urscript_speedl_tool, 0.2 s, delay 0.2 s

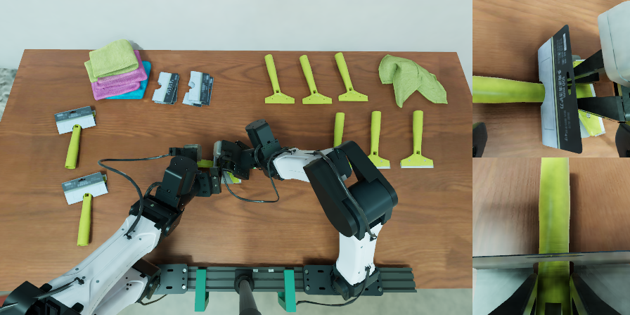R -40 777 256, -80 60 5, 8 2 100, 23. L -79 704 214, 31 71 63, 94 -32 -11, 87. Camera 794, 1 94 34, 100 -1 0

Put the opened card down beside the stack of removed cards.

speedl(in_tool([-0.001, 0.001, -0.001, 0.00, 0.00, 0.00]), a=5) # right
rq_move(255) # right
speedl(in_tool([-0.003, 0.000, 0.003, -0.01, -0.02, 0.00]), a=5) # left
rq_move(17) # left
